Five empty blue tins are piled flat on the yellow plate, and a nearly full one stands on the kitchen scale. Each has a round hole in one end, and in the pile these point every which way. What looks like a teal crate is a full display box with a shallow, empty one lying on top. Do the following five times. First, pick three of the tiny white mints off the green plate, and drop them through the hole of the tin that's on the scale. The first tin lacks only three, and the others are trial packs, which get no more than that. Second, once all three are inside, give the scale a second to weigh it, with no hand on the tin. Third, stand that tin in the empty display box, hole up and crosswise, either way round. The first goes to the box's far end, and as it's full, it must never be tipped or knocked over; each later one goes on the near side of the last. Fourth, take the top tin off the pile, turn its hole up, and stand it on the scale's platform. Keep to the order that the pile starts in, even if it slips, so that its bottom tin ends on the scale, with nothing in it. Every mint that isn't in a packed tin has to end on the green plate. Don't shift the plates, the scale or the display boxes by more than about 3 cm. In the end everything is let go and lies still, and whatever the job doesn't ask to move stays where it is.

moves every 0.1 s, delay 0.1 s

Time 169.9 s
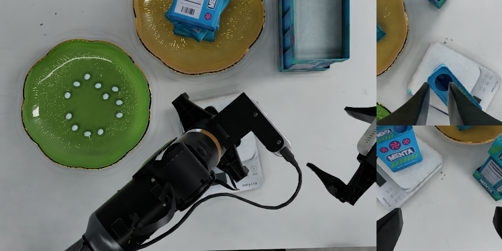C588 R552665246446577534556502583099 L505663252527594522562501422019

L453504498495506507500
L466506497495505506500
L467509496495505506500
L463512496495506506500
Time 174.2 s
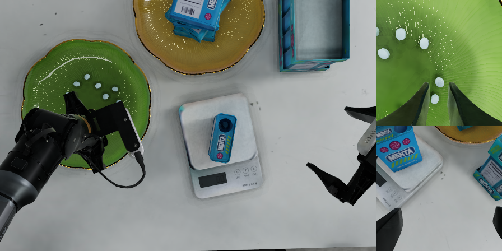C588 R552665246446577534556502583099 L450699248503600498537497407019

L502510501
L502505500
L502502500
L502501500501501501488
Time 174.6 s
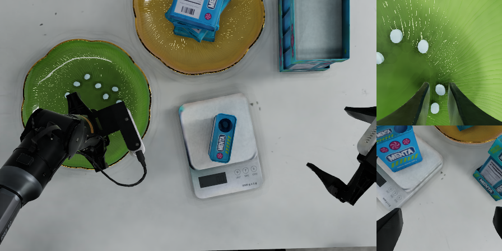C588 R552665246446577534556502583099 L451701248503600498537497407015

L502500500501501501488
L502500500500501500495
hold
hold
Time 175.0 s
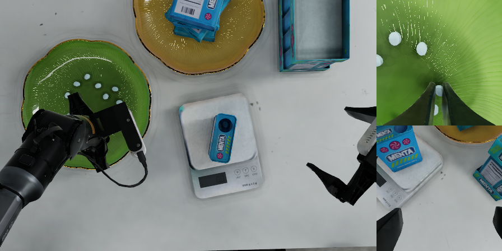C588 R552665246446577534556502583099 L451701248503600498536497407006

hold
L502487500
L504474500501499500500
L516457501502497498500
L527445502503495495500
L538442501504493493500
L544443500504492492500
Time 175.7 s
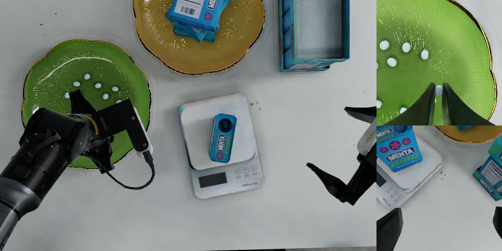C588 R552665246446577534556502583099 L458688250506600502539499408006

L549446498504490491500
L552449498505489490500
L555453498505489490500
L557455498505489489500
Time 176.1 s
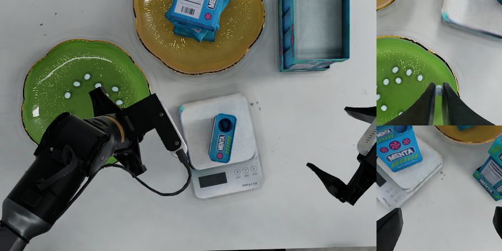C588 R552665246446577534556502583099 L478671251515598510550501413006

L552463498504490490500
L546474499503491492500
L541480500502492494500
L526487500502494496500
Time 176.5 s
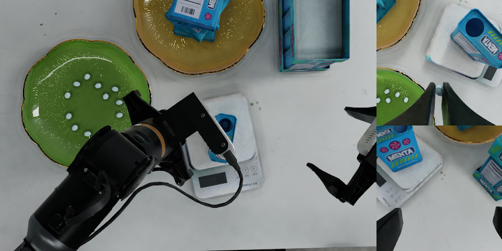C588 R552665246446577534556502583099 L493663251522596515557500418006

L525492500502495496500
L527496501502495496500
L530497503503495496500
L528496503503496496500
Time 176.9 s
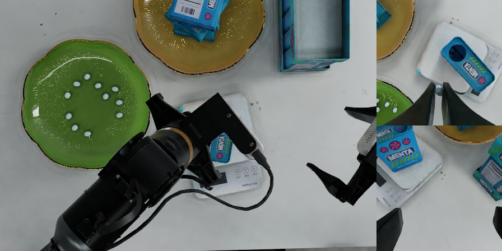C588 R552665246446577534556502583099 L502664250524596517561499421006

L521495504503497496500
L516497504503498496500
L513499504503498497500
L512500504503499497500
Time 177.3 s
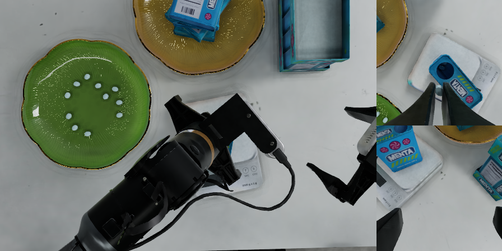C588 R552665246446577534556502583099 L506665250525595519562499422006

L510500504502499498500
L510500504502499498500
L509500504502499497500
L510499503503499497500
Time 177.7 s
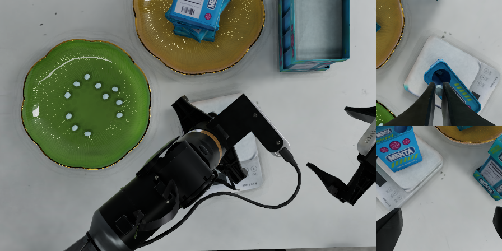C588 R552665246446577534556502583099 L508667250525595519563499422006

L508497503502499497500
L505497502
L502497503
L502495503
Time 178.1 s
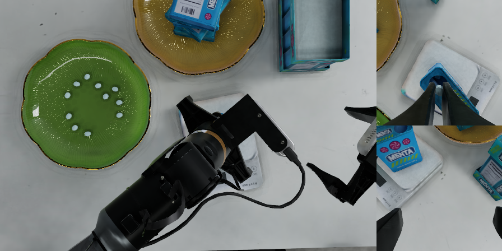C588 R552665246446577534556502583099 L510668251526595520563499423006

L502495503
L502495503
L502495503
L501496502
L501496502
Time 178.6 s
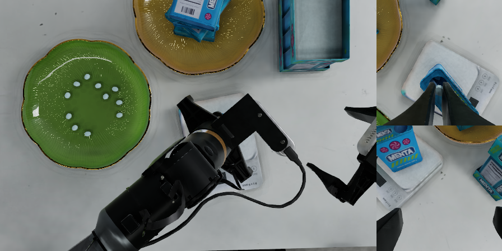C588 R552665246446577534556502583099 L510668251526594520563499423006

L501497501
L500497501
hold
hold
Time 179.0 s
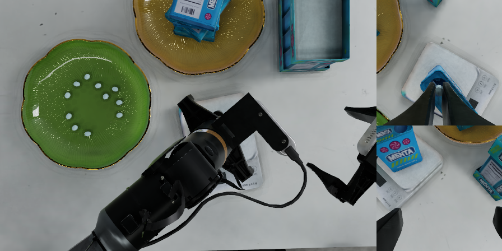C588 R552665246446577534556502583099 L510667251527594521564499423007

L500499500501500500513
L500499500501500500513
L500499500500500500508
hold
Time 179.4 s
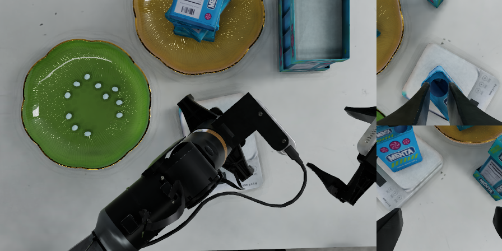C588 R552665246446577534556502583099 L510667251527594521564499423019

hold
hold
L495490495499499497500
L490480491498497494500
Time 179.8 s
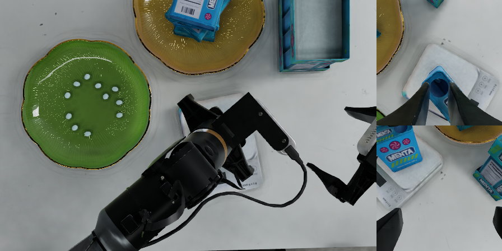C588 R552665246446577534556502583099 L510665251528593522564499423019

L483474484496495488500
L479473480493493484500
L484482485494494487500
L484483484494494486540
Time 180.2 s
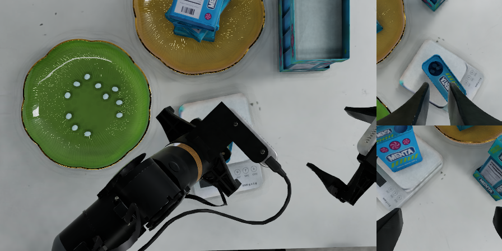C588 R552665246446577534556502583099 L505656246539590520568486428019

L481482481494493484540
L485487485495495488530
L484485484495494486511
L481483481494493484500
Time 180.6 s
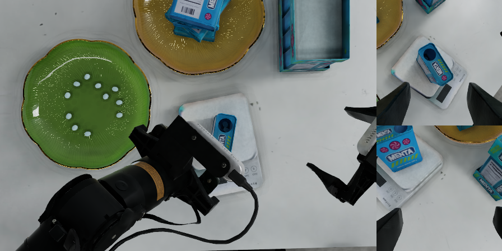C588 R552665246446577534556502583099 L498649240553583520570471435064

R487500500500496500500 L476480477492491481500
R473500500500492500500 L476477476492491479500
R462500500500488499500 L479480479493492481500
R459499502501487499500 L482484482494493484500
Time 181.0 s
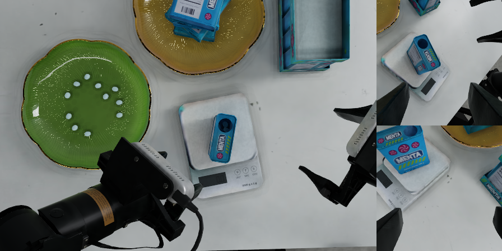C588 R542665245442577527546503589099 L491641232568570521567451444064

R459499504501487499500 L483486484494494486500
R460499504501488499500 L484488485494494486500
R463500504501489499500 L486490485495495488500
R468500503501491499500 L489493485495497490500
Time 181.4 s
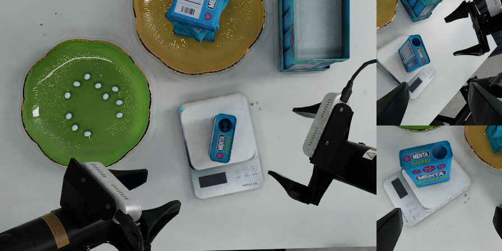C588 R530665245440577519533503594099 L486636228575561525564441451064

R474500503502493499500 L491495487495498492500
R481499503502495499500 L493498489495499494500
R485499504501496500500 L495499490496499495500
R487499504501496500500 L496500491496500496500
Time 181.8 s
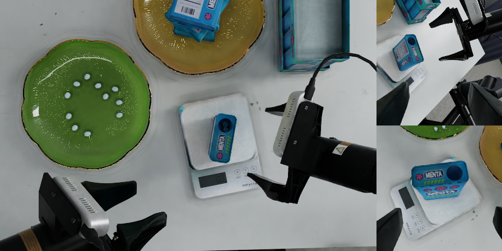C588 R522665245438578514525503597099 L483633225579555527560434455064

R489500503501497499500 L496500492496500496500
R489500502501497499500 L497501492497500497500
R490500503502497499500 L498501492497501497500
R491500503502497499500 L498501493497501497500
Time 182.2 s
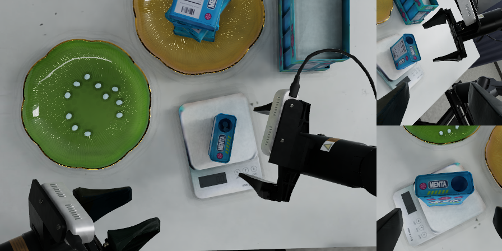C588 R519665245438578511521504598099 L481632224581552528559432456064

R492500503502498499500 L497501493497500497500
R494500503 L498502494497501498500
R497500503 L500503495497501499500
R499500503 L501504495497502499500
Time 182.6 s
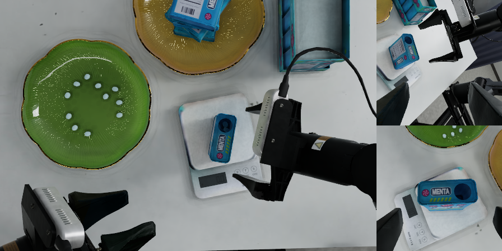C588 R517665245438578510520503598099 L480631223582551528558431457064

R500500503 L501504496497501499500
R500500503 L501504496497501499500
R500500503 L501504496
L501503497
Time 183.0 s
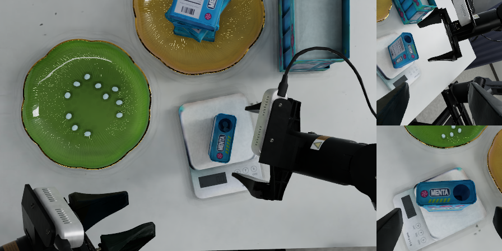C588 R517665245438578511520502598099 L481632223582551527557429458064

L501502498
hold
hold
hold
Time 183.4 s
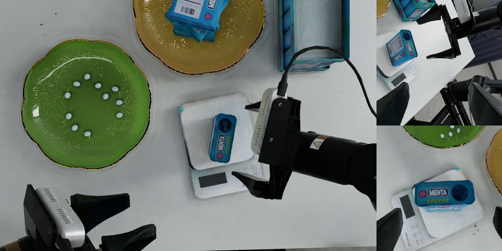C588 R517665245438578511520502598099 L481632222582550526557429459064

hold
R496509500500498500500
R492517501501497500500
R488523501502497501500
R485525501
R485521501
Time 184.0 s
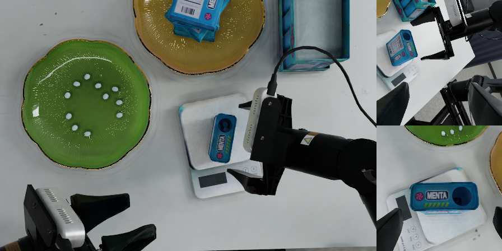C588 R514671246438578511517500599099 L481632222582550526557429459064

R486518501
R489513501
R491511500
R495507499
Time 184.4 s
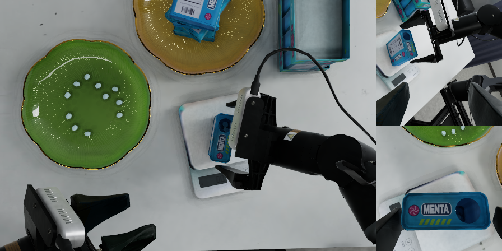C588 R510676247438578511517500599099 L481632222582550526557429459064

R498505497
R499503497499500500474
R499502497499500500474
R500502497499500500488
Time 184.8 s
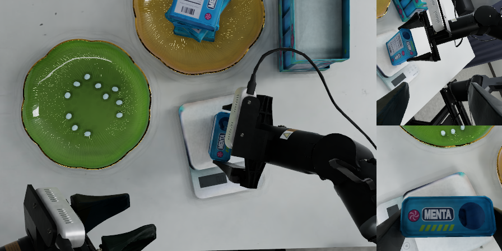C588 R509677247438578511517499599080 L481632222582550526557429459064

R500502497499500500494
R500502497499500500494
R500502497499500500494
R503489499499502500504
R505476501499505500500
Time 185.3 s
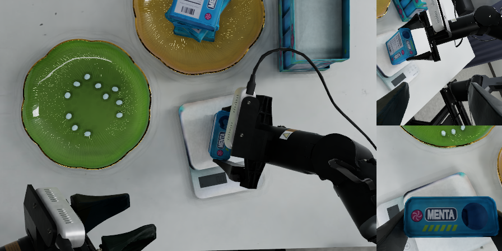C588 R509676247438578511518500598080 L481632222582550526557429459064

R514463507500512501500
R520453513501517501500
R526453519502522501500
R529456521502524501500
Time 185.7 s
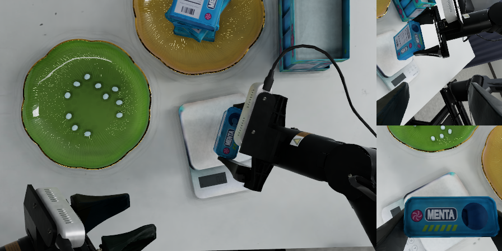C588 R514666250441578521534500594080 L481632222582550526557429459064

R530460521502525501500
R531461521502525501500
R531462522502525500500
R532463523502525500500
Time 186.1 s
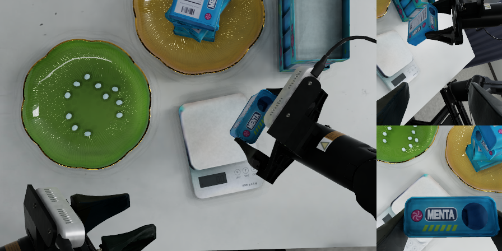C588 R523655257449578536559501581080 L481632222582550526557429459064

R532465524502525500500
R533467524502525500500
R533468524503526500500
R534468524503526500500
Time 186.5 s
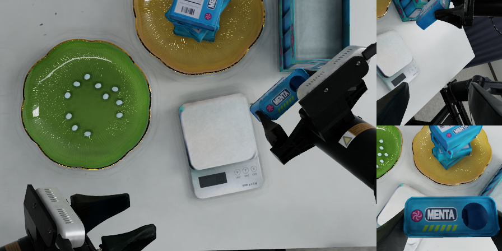C588 R532647264461578549579501562080 L481632222582550526557429459064

R534470526503526500500
R535472527503526500500
R535479530502526499500
R535483532502526499500
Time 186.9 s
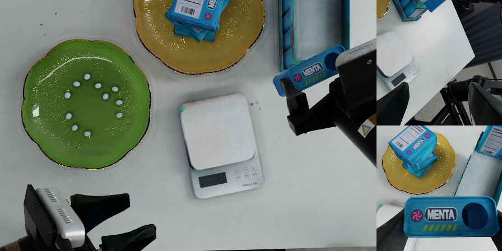C588 R542640274479578559594500534080 L481632222582550526557429459064

R533492535502525499500
R531499537503523499500
R525500531503518499500
R518501531504512499500
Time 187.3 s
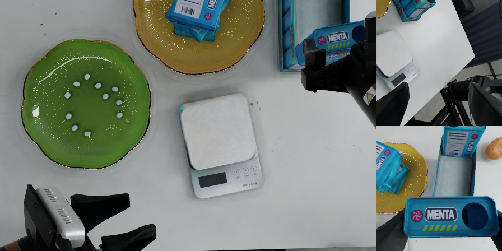C588 R549643282493579561599500512080 L481632222582550526557429459064

R511499531505507500500
R508499530505504500500
R507498527505502499500
R506493519505502499500
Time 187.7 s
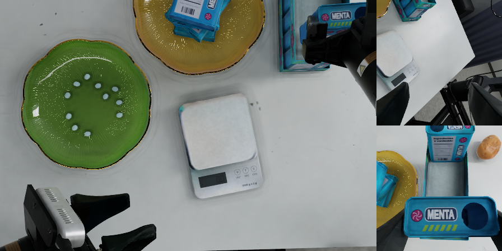C588 R550647290496579561600500507080 L481632222582550526557429459064

R506490518505501499500
R506488517505501499500
R506488517505501499500
R505488516505501499500
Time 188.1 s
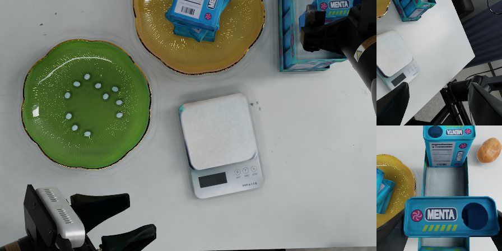C588 R550648294497579561600500506080 L481632222582550526557429459064

R505488516505501499500
R505488516505501499500
R506488515505501499500
R506488512504501499500
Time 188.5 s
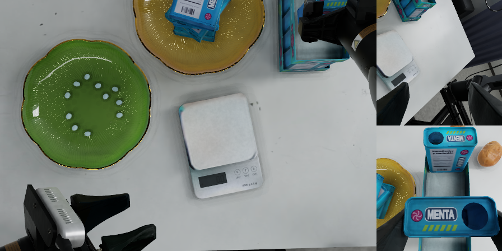C588 R550649296497579561600500506080 L481632222582550526557429459064

R506487509504501499500
R506487507504500499500
R507488505504500499500
R506489505504500499500
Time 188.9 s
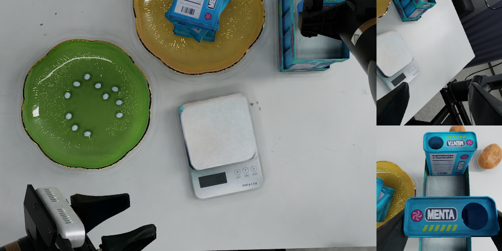C588 R550648298497579562600499506080 L481632222582550526557429459064

R505489505504501499500
R504489504504500500500
R503491504503500500500
R502494502
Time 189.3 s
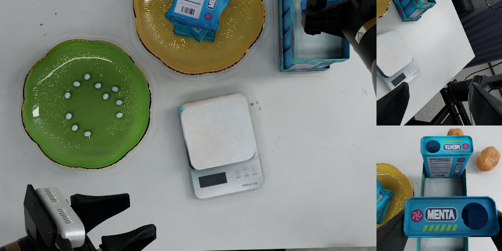C588 R551647299497578563600499506080 L481632222582550526557429459064

R500495501
R500497500
R500498500
hold
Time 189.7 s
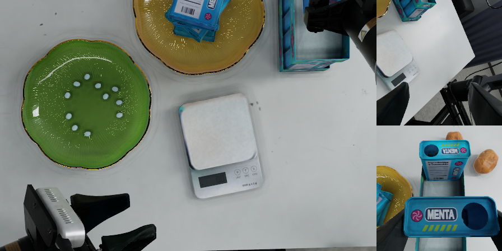C588 R552646299497577564600499506080 L481632222582550526557429459064

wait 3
R499502510
R498504521
R498507527
R499512525
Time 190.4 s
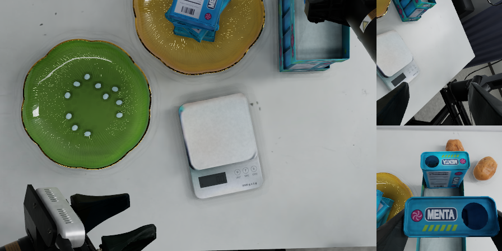C588 R551644306497575566600499506080 L481632222582550526557429459064

R499513519497500500500
R499512512496501500500
R499512509496501500500
R499512507496501500500
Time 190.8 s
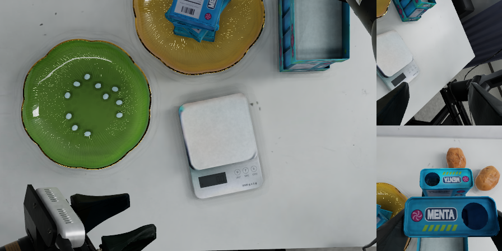C588 R550645311497575567600499506080 L481632222582550526557429459064

R500511507496501500500
R500511506496500500500
R500511506496500500500
R500511506496500500500
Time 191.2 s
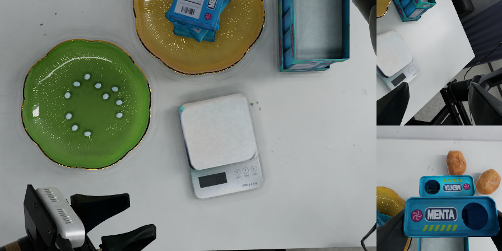C588 R550646315497575567600498506080 L481632222582550526557429459064

R499511504496501500500
R500511501496501500500
R500511499496501500500
R499510498496501500500
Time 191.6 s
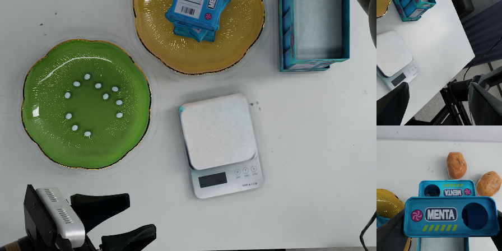C588 R550646316497575566600498506080 L481632222582550526557429459064

R499510498496501500500
R499510498497501500500
R499508498
R499506498
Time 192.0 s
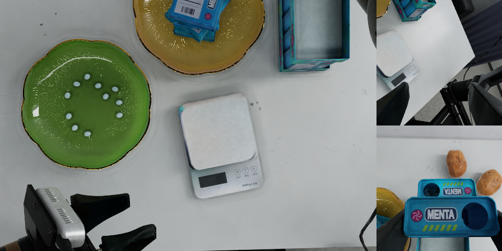C588 R550647316497576565600499506080 L481632222582550526557429459064

R499505498
R499504498
R500503499
hold
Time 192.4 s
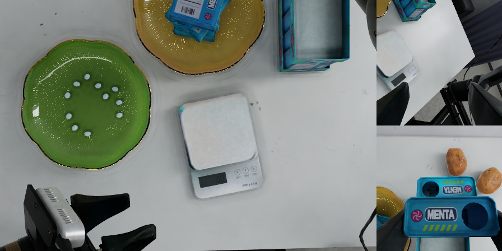C588 R550648315498577564600499505080 L481632222582550526557429459064

hold
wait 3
R499503500
R499506500
R499507501
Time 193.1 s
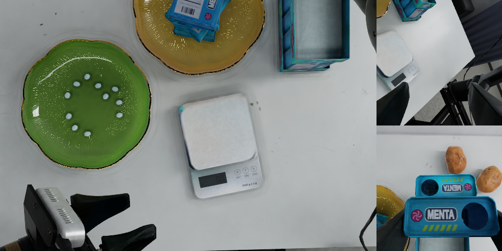C588 R551650315498578563600498505080 L481632222582550526557429459064

R499506502
R498503504
R498504503
R499507502
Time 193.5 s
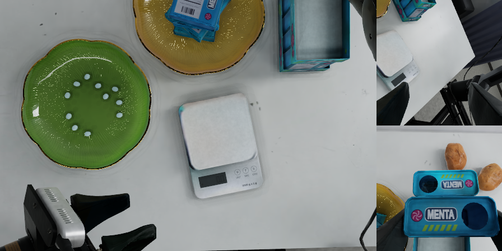C588 R551651315499577564600498505080 L481632222582550526557429459064

R499508502
R499510501
R499513500
R500500500500500500500
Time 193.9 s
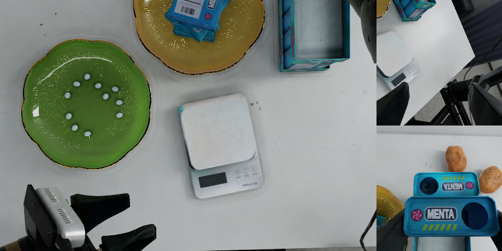C588 R551651315498575566600497506080 L481632222582550526557429459064

hold
hold
hold
R499498500
R499496500
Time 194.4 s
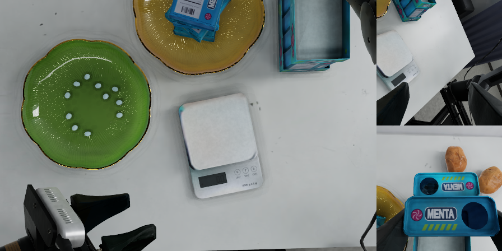C588 R551651315498576565600497505080 L481632222582550526557429459064

R499495500
R496494500499500501500
R493493500
R494494500
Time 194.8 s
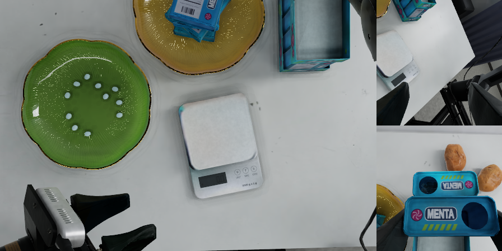C588 R551651315499577563600497505080 L481632222582550526557429459064

R495495501
R497498502
R498501502
R499503502
